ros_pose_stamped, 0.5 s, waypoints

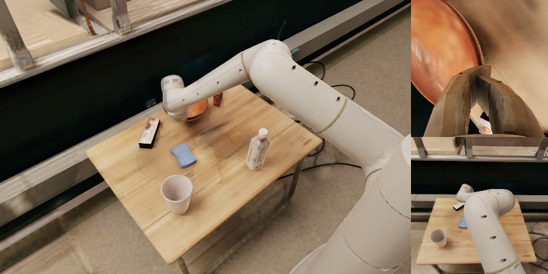R 813 -11 46, 33 -34 -88, -62 63 -47, 16. Camera 20 542 952, 52 -45 -73, -65 -76 0
pose: {position: {x: 0.8130, y: -0.0109, z: 0.0465}, orientation: {x: -0.368, y: 0.897, z: -0.225, w: 0.091}}
gripper: {position: 0.0163}

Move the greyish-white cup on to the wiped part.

pose: {position: {x: 0.8143, y: -0.0094, z: 0.0449}, orientation: {x: -0.370, y: 0.896, z: -0.226, w: 0.092}}
gripper: {position: 0.0397}
